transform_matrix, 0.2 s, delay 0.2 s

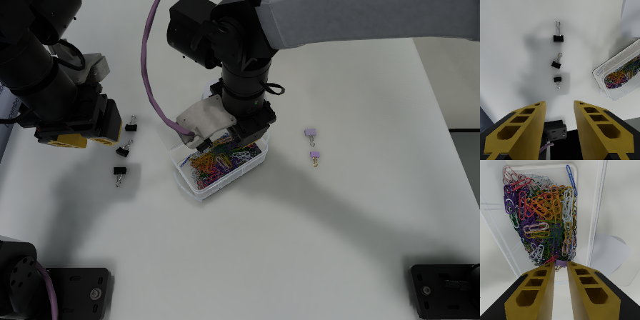R 246 27 49, 8 5 -100, 85 52 9, 16. L 201 237 100, 0 -14 -99, -1 -99 14, 38. Camera -60 30 513, 48 -1 -88, -1 -100 0
right matrix: -0.523 0.849 0.080 0.246 0.852 0.521 0.050 0.027 0.000 0.094 -0.996 0.049; gripper: 0.016
left matrix: 1.000 -0.009 -0.001 0.201 -0.009 -0.990 -0.138 0.237 0.000 0.138 -0.990 0.100; gripper: 0.038

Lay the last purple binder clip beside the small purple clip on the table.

right matrix: -0.523 0.845 0.111 0.245 0.852 0.515 0.096 0.031 0.024 0.144 -0.989 0.073; gripper: 0.010
